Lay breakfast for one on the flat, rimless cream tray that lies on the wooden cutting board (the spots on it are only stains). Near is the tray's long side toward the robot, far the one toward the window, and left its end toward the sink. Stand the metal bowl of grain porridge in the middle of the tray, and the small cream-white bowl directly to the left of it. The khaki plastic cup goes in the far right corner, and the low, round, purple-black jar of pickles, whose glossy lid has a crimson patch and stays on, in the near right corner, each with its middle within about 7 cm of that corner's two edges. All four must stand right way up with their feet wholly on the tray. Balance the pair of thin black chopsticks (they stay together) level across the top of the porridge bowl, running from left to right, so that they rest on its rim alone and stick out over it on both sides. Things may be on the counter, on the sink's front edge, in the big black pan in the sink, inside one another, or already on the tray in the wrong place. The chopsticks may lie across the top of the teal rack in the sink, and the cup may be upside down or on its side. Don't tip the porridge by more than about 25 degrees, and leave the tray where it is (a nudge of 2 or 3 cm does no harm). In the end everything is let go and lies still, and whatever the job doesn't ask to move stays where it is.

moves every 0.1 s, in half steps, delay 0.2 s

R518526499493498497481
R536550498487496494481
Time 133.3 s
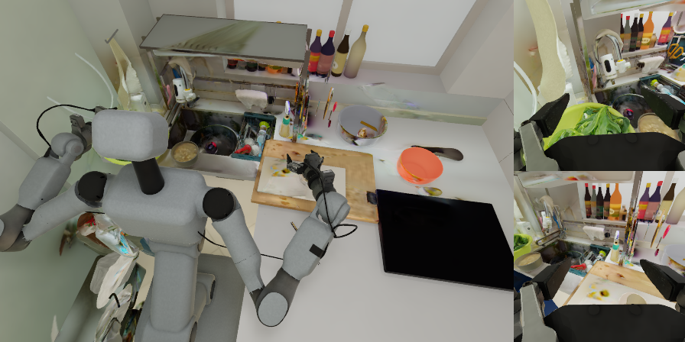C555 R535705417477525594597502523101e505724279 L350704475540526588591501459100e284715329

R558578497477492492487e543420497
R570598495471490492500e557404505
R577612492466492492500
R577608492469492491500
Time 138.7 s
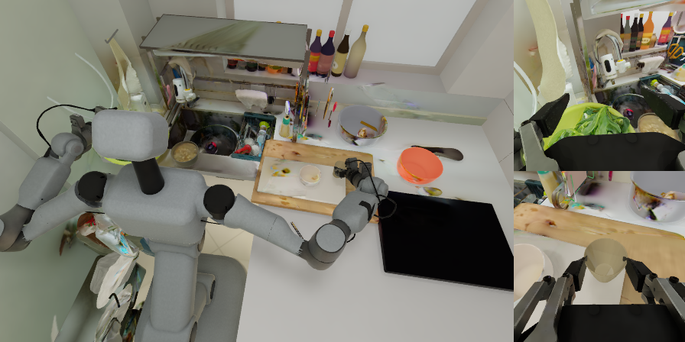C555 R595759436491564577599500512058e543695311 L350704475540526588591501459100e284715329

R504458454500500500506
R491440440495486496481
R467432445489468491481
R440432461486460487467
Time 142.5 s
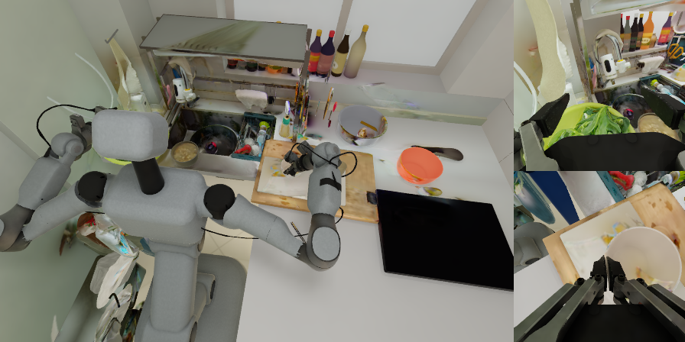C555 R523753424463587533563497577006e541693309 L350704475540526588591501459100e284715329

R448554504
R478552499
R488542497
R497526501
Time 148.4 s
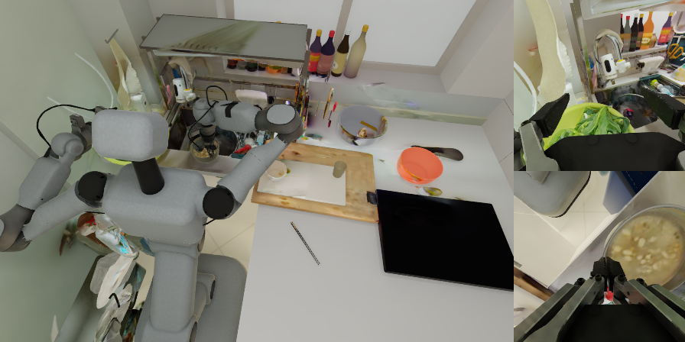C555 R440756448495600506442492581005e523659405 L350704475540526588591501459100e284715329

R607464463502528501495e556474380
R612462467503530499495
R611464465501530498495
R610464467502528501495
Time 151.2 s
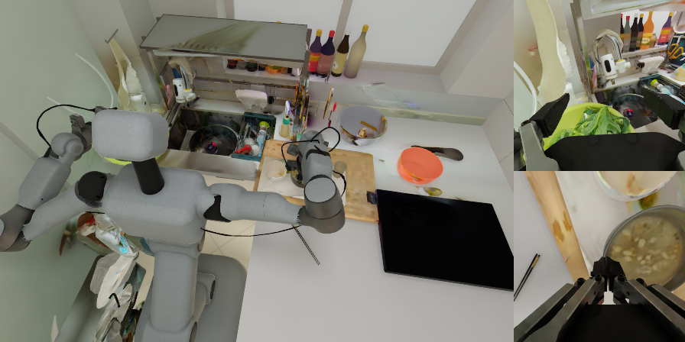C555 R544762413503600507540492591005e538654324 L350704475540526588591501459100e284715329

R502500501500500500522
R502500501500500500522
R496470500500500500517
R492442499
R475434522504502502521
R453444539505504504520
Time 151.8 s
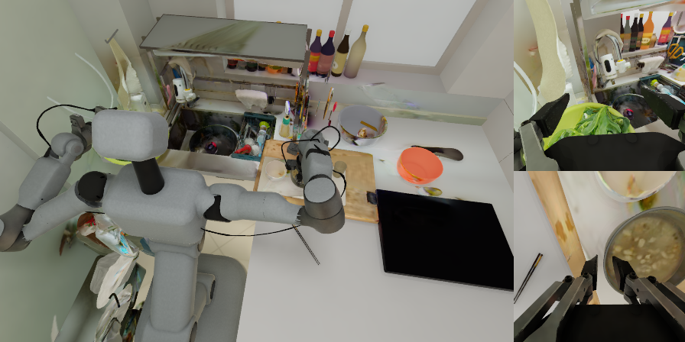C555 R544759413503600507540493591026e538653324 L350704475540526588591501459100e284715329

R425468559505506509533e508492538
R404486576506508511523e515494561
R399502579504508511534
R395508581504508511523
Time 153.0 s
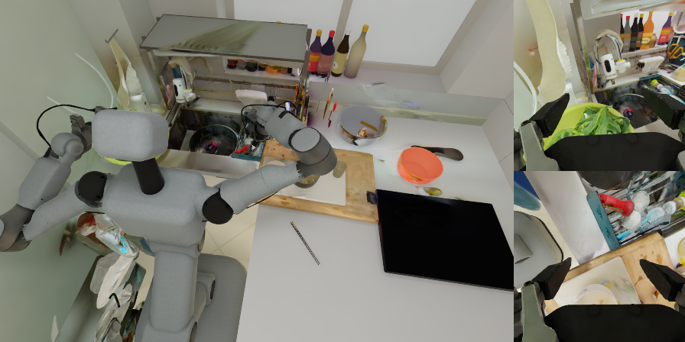C555 R491753458487597521560491580100e535645365 L350704475540526588591501459100e284715329

R403546578504510511500
R402548576506508511500e442502606
R405552575504508511500e430500603
R413554576503510508500
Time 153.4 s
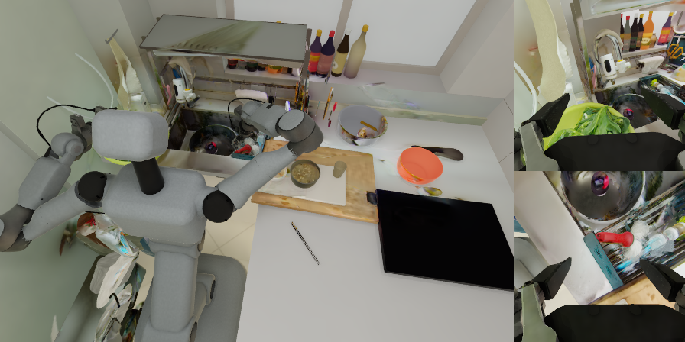C555 R471761474481595526566493575100e528646387 L350704475540526588591501459100e284715329

R410554577505510509500
R404552576506510511500e429532589
R402554576506510511500e424536585
R413558576505510509500
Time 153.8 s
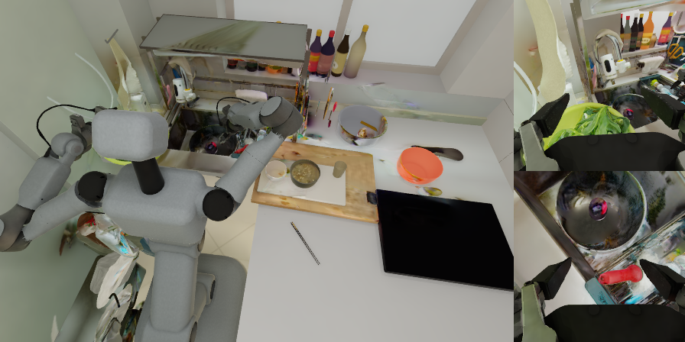C555 R452772491477592531572495569100e515650406 L350704475540526588591501459100e284715329

R420574570504510511500
R427586564504510511500
R449608548504510511500
R464620539504508511500
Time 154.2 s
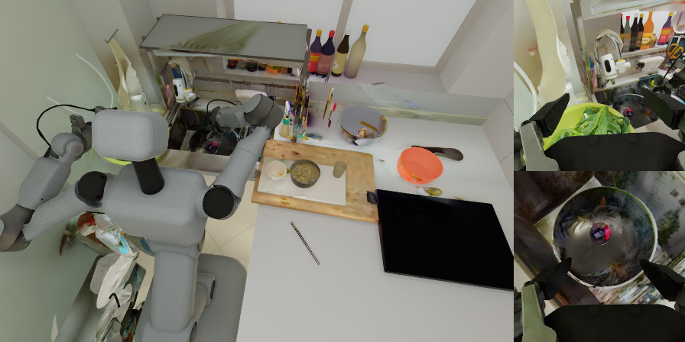C555 R434785506473589537577497564100e502662422 L350704475540526588591501459100e284715329

R476618531500506504500e482618532
R473604532e478614525
R471576533
R475560528
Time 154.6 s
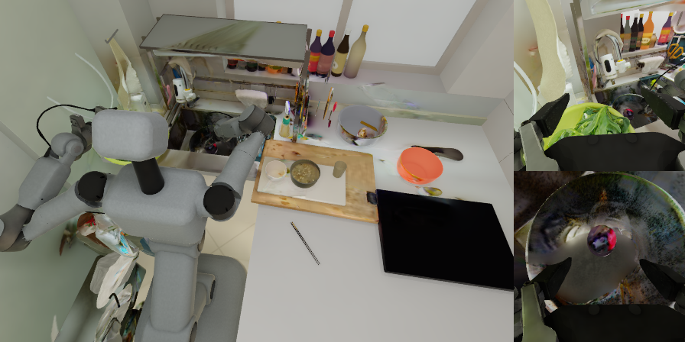C555 R428808514471587540580499560100e496682430 L350704475540526588591501459100e284715329

R489528519
R494508508e500518500
R497498503e505508498
hold
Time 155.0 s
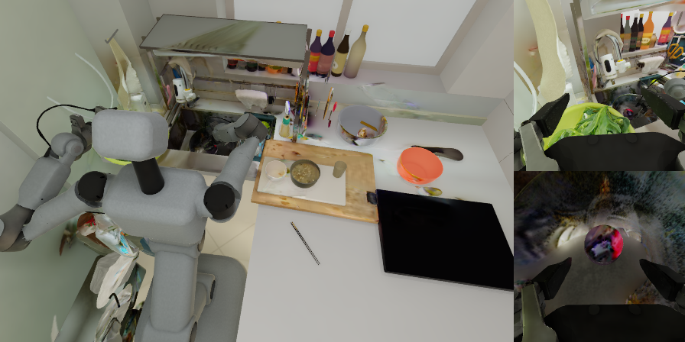C555 R424817518471587540580499560100e491693433 L350704475540526588591501459100e284715329

hold
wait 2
R489520511
R478538521
R475550524
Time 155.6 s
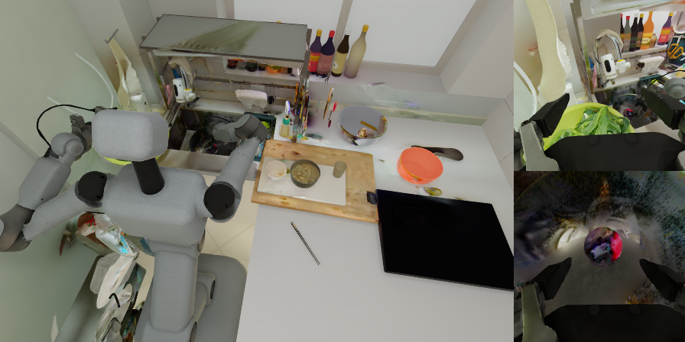C555 R424818519471587541580499559100e490695433 L350704475540526588591501459100e284715329

R481552524e466562503
R491540522e477552499
R491528516
R493512510501500503460
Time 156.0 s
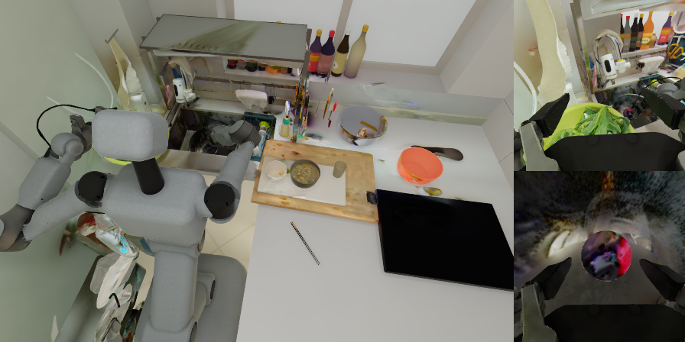C555 R419827523470587540580500560100e484704434 L350704475540526588591501459100e284715329

R498504506502500501460
R499500502500500500460
R497498501500500500460
R499498502500500500460
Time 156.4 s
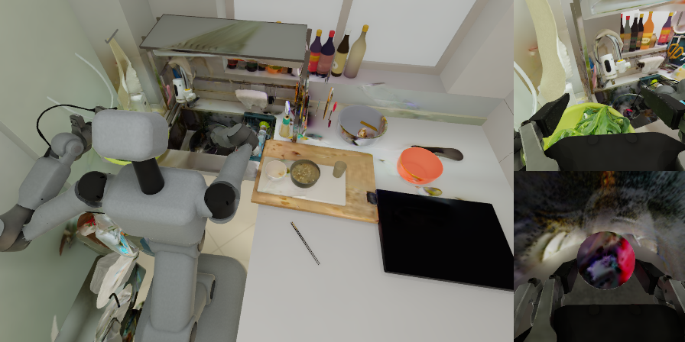C555 R418830524470586540580500559075e482708434 L350704475540526588591501459100e284715329

R497498501500500500460
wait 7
R505470493
R510438487
R516396483
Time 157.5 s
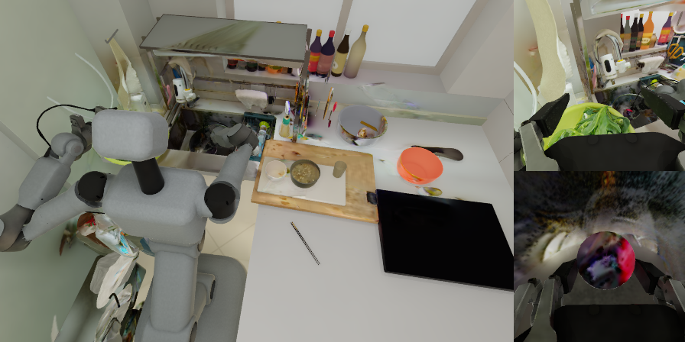C555 R418829524470587540580500559075e483707434 L350704475540526588591501459100e284715329

R518372477
R514360471
R513360469502500501490e569412466
R513362469502502501490e564416462
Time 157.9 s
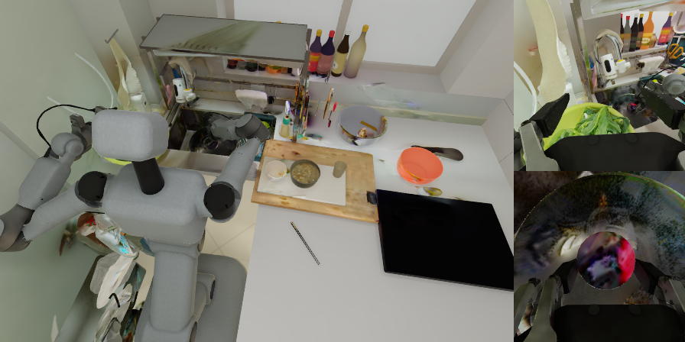C555 R423809520471587540581500559075e493692432 L350704475540526588591501459100e284715329

R512362468
R522366464501502503490
R535370463
R559392449500504500490e550406430
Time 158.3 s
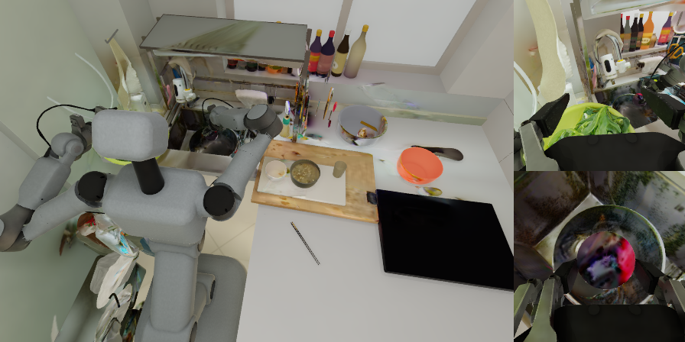C555 R427782514471587541582500557075e506674424 L350704475540526588591501459100e284715329

R576406439e553408416
R600434430501504498490
R610452427
R610466421500504500490e566462391
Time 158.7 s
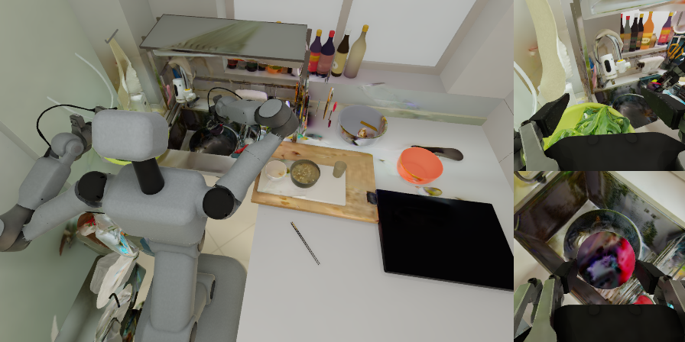C555 R440761504472586542584500555075e517658409 L350704475540526588591501459100e284715329

R607468422e558464386
R611468424500504500490
R613470424
R608470425500504500490e550508373
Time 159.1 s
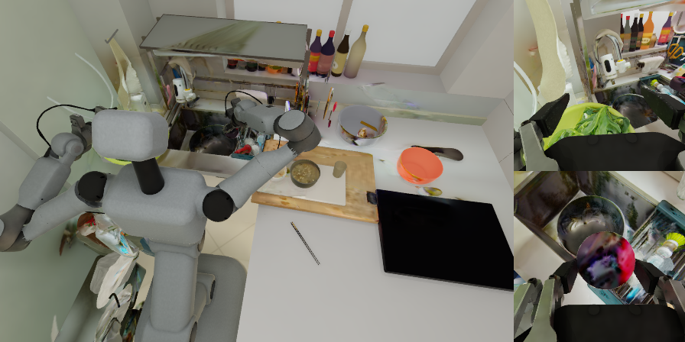C555 R463753489473586543585500552075e531652386 L350704475540526588591501459100e284715329

R608468426500506500490e540514371
R608466426500506500490
R607468428501506503490
R609472429502506501490e496490383
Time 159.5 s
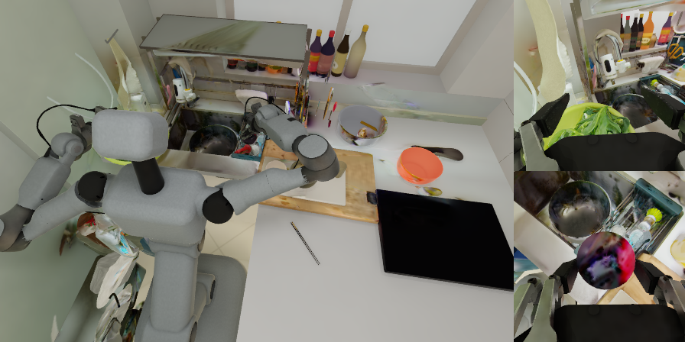C555 R487747473476587543587500550075e541654361 L350704475540526588591501459100e284715329

R613478429502506501490e489494389
R617486426501506503490
R618490429501508503490
R620496428500508500490e453442443
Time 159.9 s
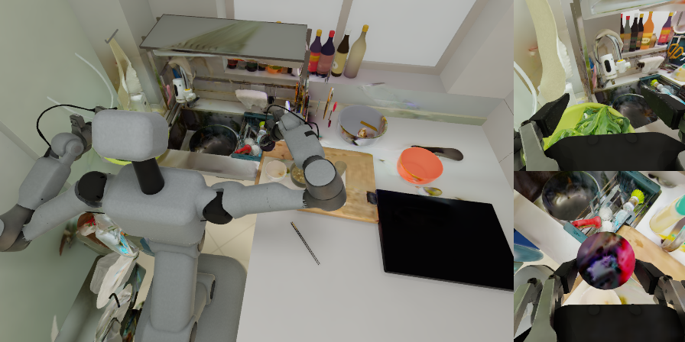C555 R509742458476587544588500548075e541652338 L350704475540526588591501459100e284715329

R620500428501506498490e447434460
R625508421498508499490
R623510422497508501490
R624506425500508500490
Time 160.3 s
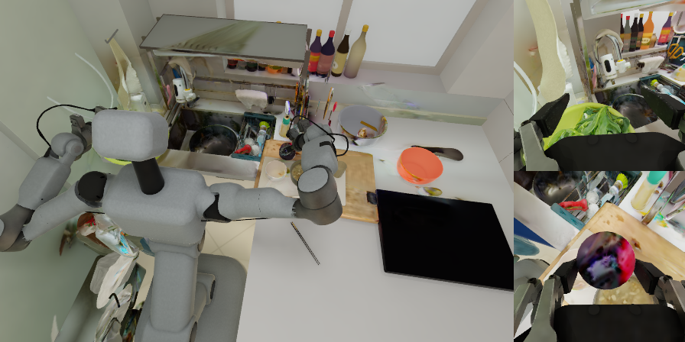C555 R532741443477586545589500545075e533645326 L350704475540526588591501459100e284715329

R623504426501508498490
R622506424498508499490
R622506424500508500490
R621518426501506498490
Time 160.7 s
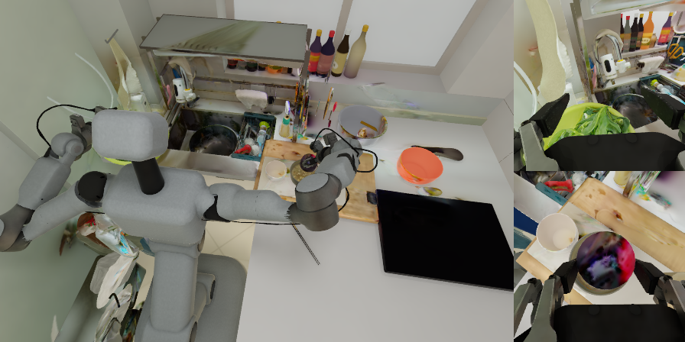C555 R556743428478586546591500542075e531644321 L350704475540526588591501459100e284715329

R618534427500506500490
R592560442499506502490
R577580452498506499490
R538592473
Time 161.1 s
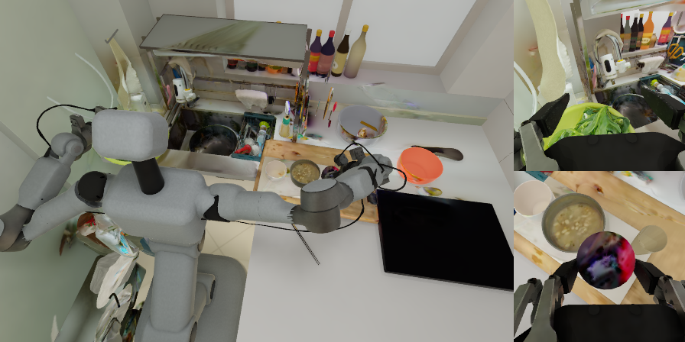C555 R579747413480586547592500539075e534648322 L350704475540526588591501459100e284715329

R517596486
R501576494
R498556495
R502532496
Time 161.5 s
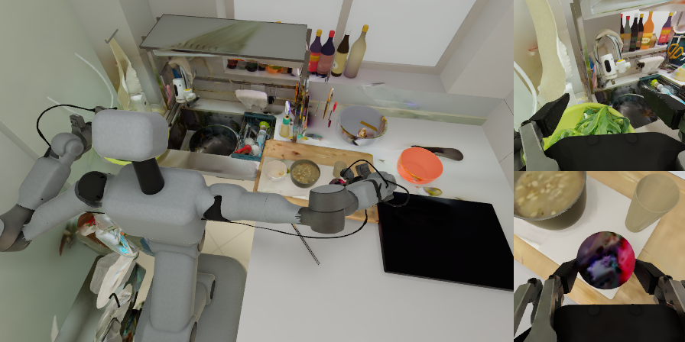C555 R587765409481586547593500538075e539657324 L350704475540526588591501459100e284715329

R499524497
R499514497
R497506497e499494506
R497504497e499492506
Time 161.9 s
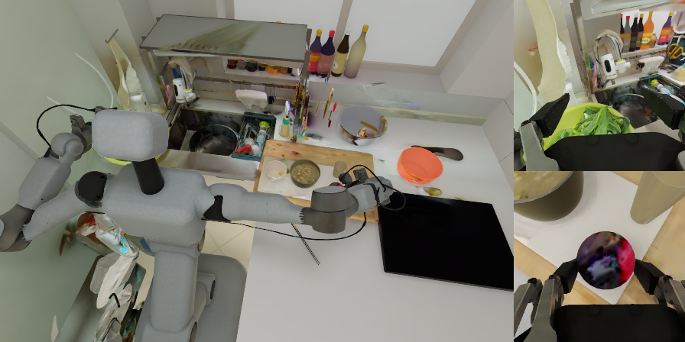C555 R587771409481586547593500537075e541660326 L350704475540526588591501459100e284715329

R499504497
hold
R498502499
hold
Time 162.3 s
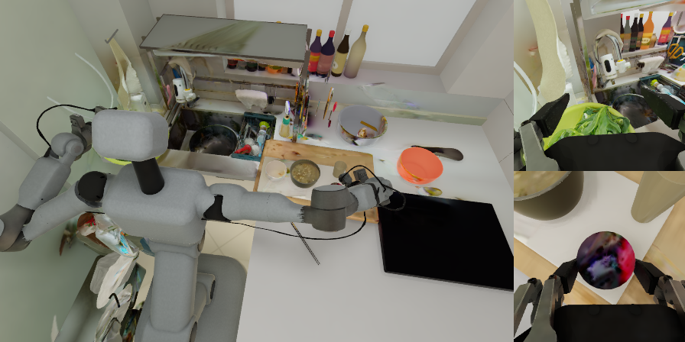C555 R587771408481587547593500538075e541659326 L350704475540526588591501459100e284715329

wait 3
R498502499500502500526
R498500499500502500526
R503470482500500500522
R514438467500500500507
R524410460499500497481
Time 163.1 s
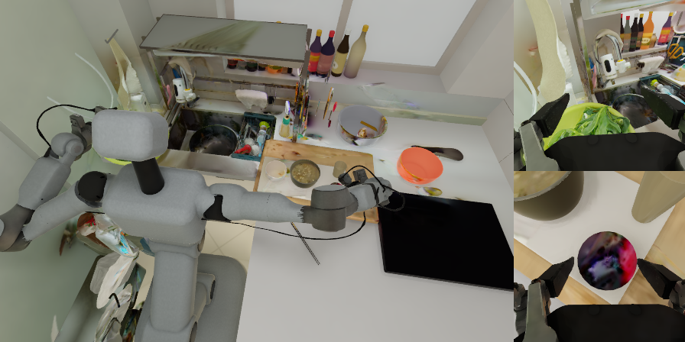C555 R586770408481586546593500537096e541658326 L350704475540526588591501459100e284715329

R522398459495500496481
R498432454493500495467
R473472447493498495477
R433520423489494495466
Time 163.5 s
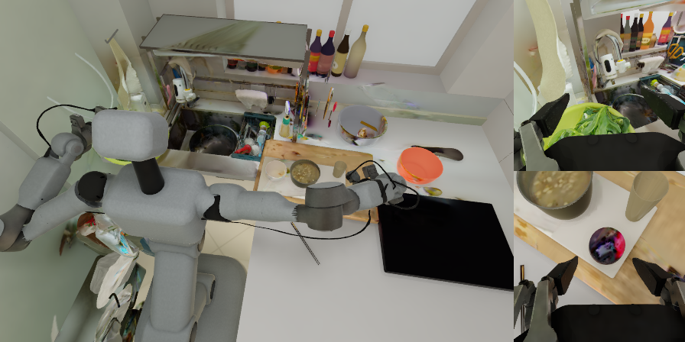C555 R589754399482588544593500538079e535649323 L350704475540526588591501459100e284715329

R416538405483494493476e441434481
R402548399483494495479e438436487
R400554398482494497490
R397556399482494497495
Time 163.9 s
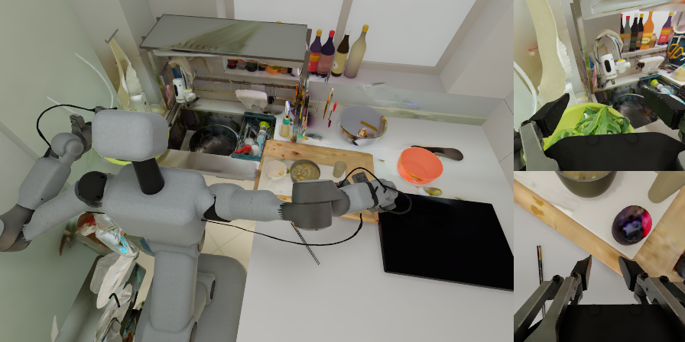C555 R578756383486593535591498541041e525638319 L350704475540526588591501459100e284715329

R401552401485494496500
R405548407486496496500
R413544415486498496500
R429534437490498498500
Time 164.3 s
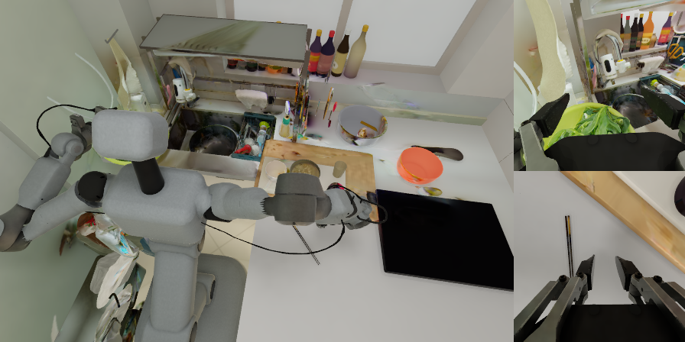C555 R560767362490597523589498546034e514629317 L350704475540526588591501459100e284715329

R443526450491498501500
R470514474
R488504493
hold
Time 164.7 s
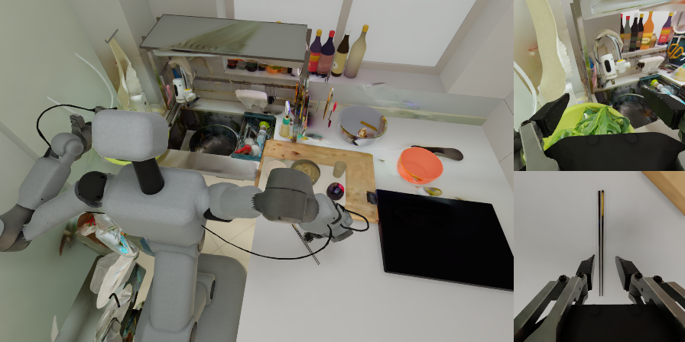C555 R548773350491598516588500548034e509625317 L350704475540526588591501459100e284715329

hold
R497526503
R494552508
R486554512
R490540509
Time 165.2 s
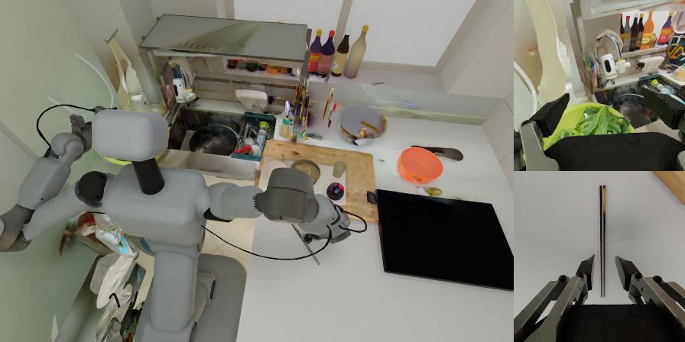C555 R548777349492599515588500547034e510626317 L350704475540526588591501459100e284715329

R496522505
R497508503
hold
hold
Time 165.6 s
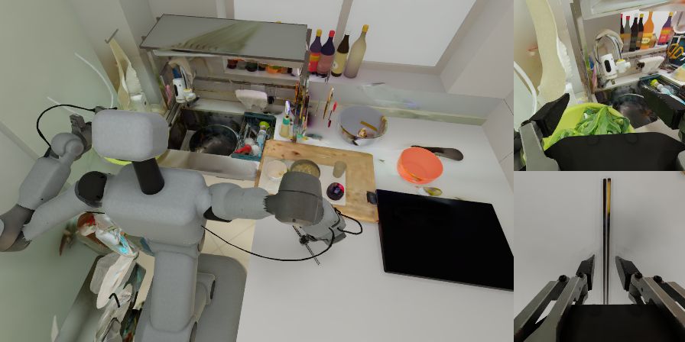C555 R546783351491598515588501547034e516630317 L350704475540526588591501459100e284715329

R499504502
R499508502
R500510500
R500508500
R502508501
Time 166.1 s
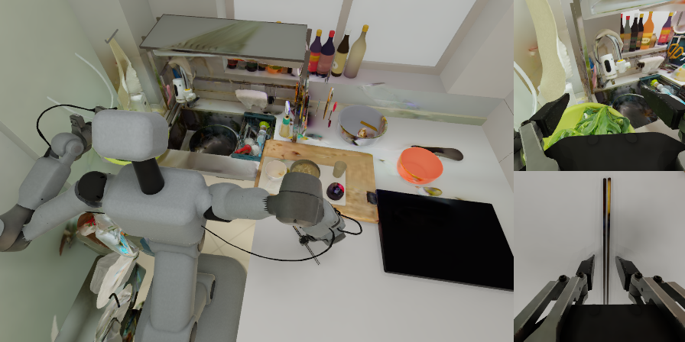C555 R546784351491598515588501547034e517631317 L350704475540526588591501459100e284715329

R500500500
hold
R500498500
hold
R500500500500500500466
R500500500500500500466
R500500500500500500479
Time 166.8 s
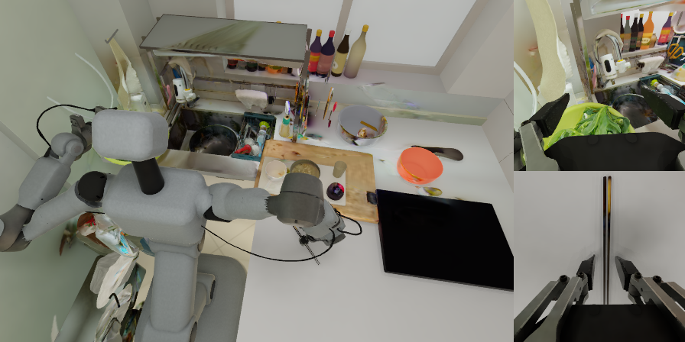C555 R546785351491598515588501547028e517631317 L350704475540526588591501459100e284715329

R500500500500500500492
R500500500500500500492
R500500500500500500492
R499470502
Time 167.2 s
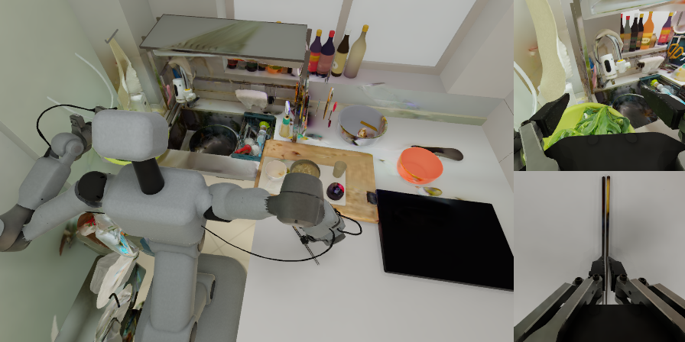C555 R546785351491598515588501547009e516630317 L350704475540526588591501459100e284715329

R501442503
R506416533501486498492
R503406558501474498492
R508408588503466499492
R510416604501462498492
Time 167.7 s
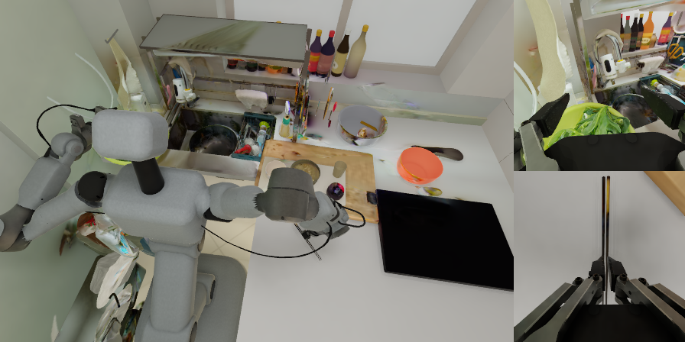C555 R546772354490598514585501553009e510625318 L350704475540526588591501459100e284715329

R513424617501462498492e506488542
R513430621501462498492e517494546
R513446627501460498492
R510458633503460499492
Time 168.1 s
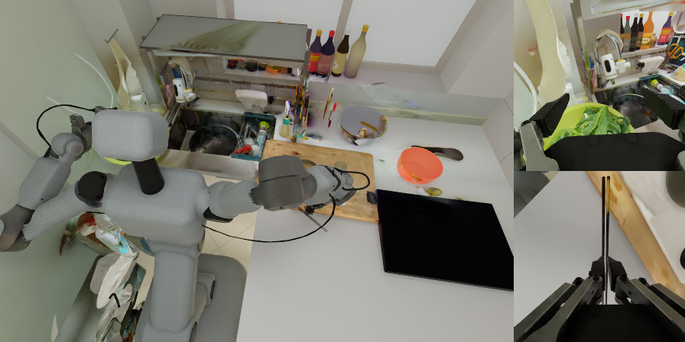C555 R547755374486598511569502573009e508622324 L350704475540526588591501459100e284715329

R511472637503460499492
R512484640503462499492
R511500637503462499492
R510510633503462499492
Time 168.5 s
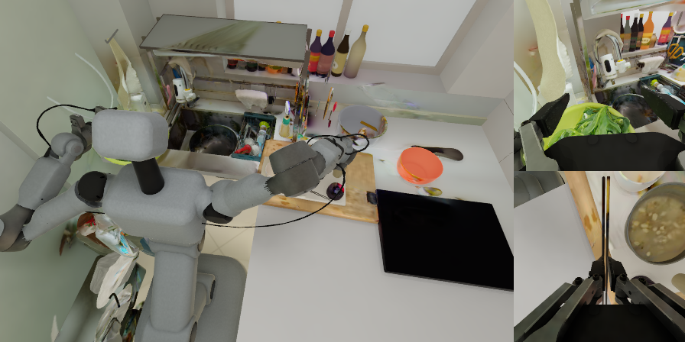C555 R548748401484598507545501589009e517625335 L350704475540526588591501459100e284715329

R508526608500470500492
R508538584500478500492e543548568
R503540543500486500492e532538538
R498536519502494501492
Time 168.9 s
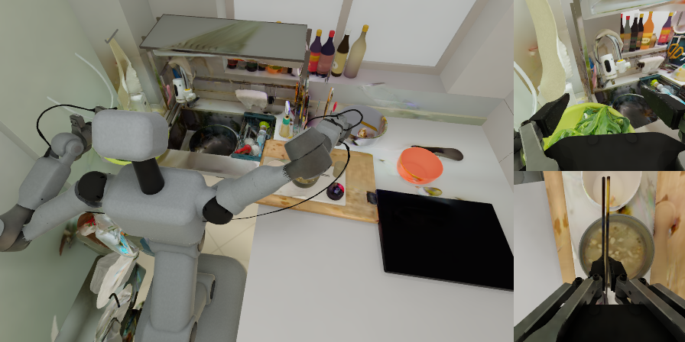C555 R550751424483599503523500597009e528633352 L350704475540526588591501459100e284715329

R499524506
R499516502
R499508502
R497504501
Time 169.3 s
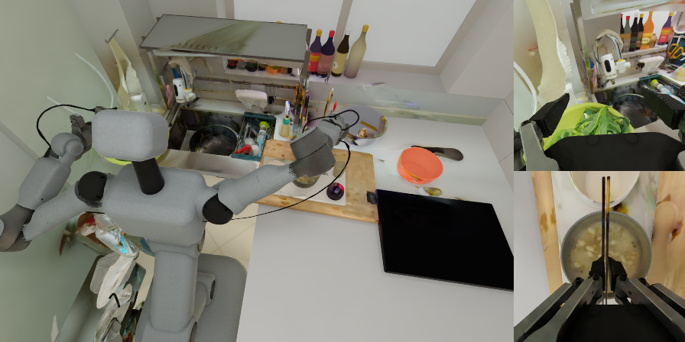C555 R551757428483599503518500598009e532638357 L350704475540526588591501459100e284715329

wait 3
R499502502500500500522
R499500502500500500522
R503474499499500502517
R508446497500500500505
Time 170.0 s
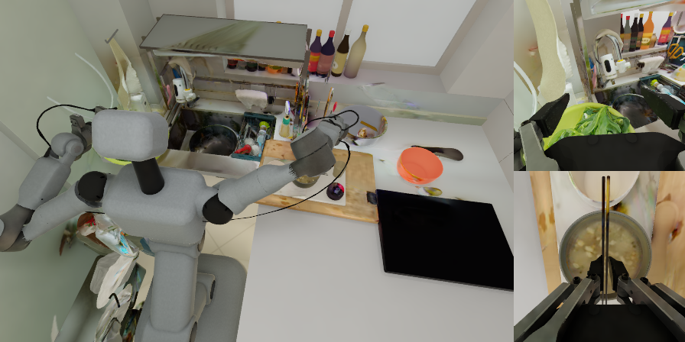C555 R551758428483599503518500598019e532638356 L350704475540526588591501459100e284715329

R515412489503500499521
R514392473503500499520
R509400463503502497523
R501414457501502498513
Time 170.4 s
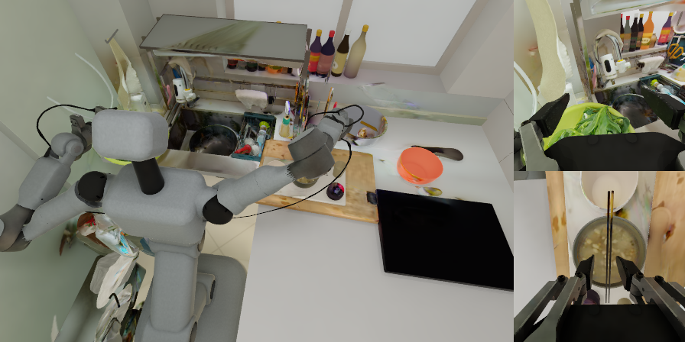C555 R551746425482598502517501598042e529635352 L350704475540526588591501459100e284715329

R497438457500500500508
R497452466e459464478
R496474479e467472497
R504490491
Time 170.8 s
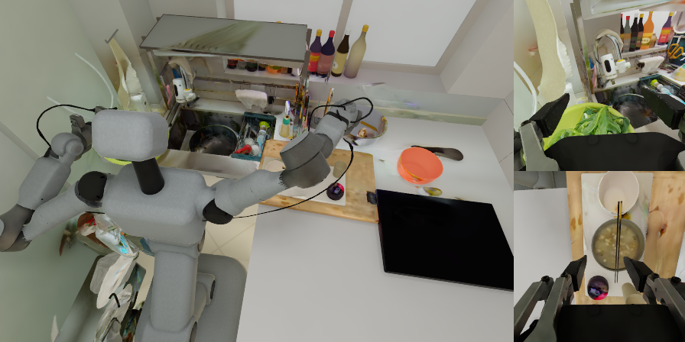C555 R551731417482598503518500598059e524629343 L350704475540526588591501459100e284715329

hold
hold
hold
hold
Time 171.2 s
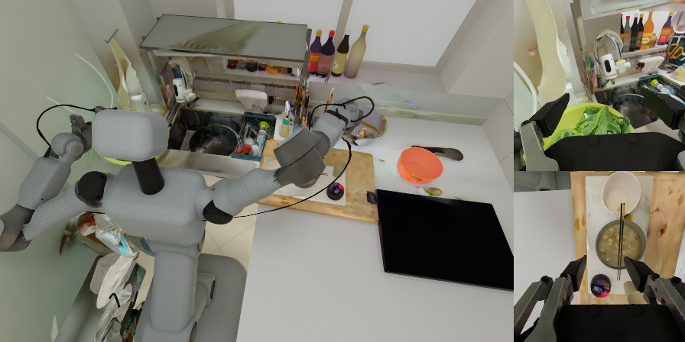C555 R551728415483598503518500598060e520626342 L350704475540526588591501459100e284715329

hold
hold
hold
hold
